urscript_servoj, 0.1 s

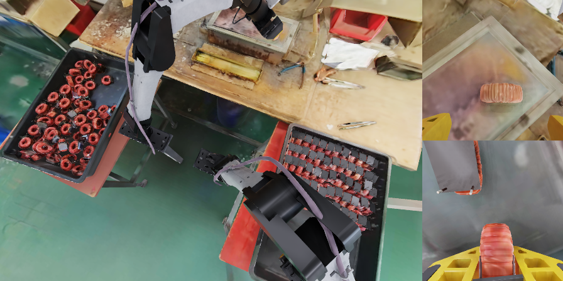R joints -119 112 76 -54 0 0, -170 -477 24, 0 -1 -100, -87 49 0, 19. L joints -27 126 119 -39 10 10, 512 -125 185, 53 -46 -71, -65 -76 0, 76. Camera -77 -168 654, 23 12 -96, 41 -91 -1
servoj([-2.0822, 1.9475, 1.3226, -0.9448, 0.0021, 0.0000]) # right
rq_move(203) # right
servoj([-0.4773, 2.2027, 2.0781, -0.6858, 0.1695, 0.1661]) # left
rq_move(49) # left

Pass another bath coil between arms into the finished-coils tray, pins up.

servoj([-2.0827, 1.9768, 1.2745, -0.8865, 0.0027, -0.0019]) # right
rq_move(255) # right
servoj([-0.4932, 2.2440, 2.0775, -0.6516, 0.1449, 0.1439]) # left
rq_move(47) # left
